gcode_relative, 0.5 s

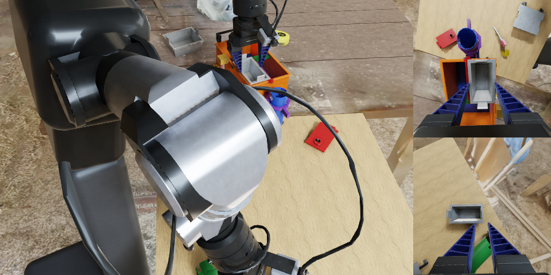R 133 -492 103, 32 -38 -87, -76 -65 0, 30. L 427 42 212, -2 -24 -97, -100 6 0, 62. Camera -108 -718 895, 32 61 -73, 89 -46 0

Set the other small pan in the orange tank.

T2 G91 G1 X0.5 Y-1.2 Z0.5 A-0.1 B-0.1 C-0.1 S76.7
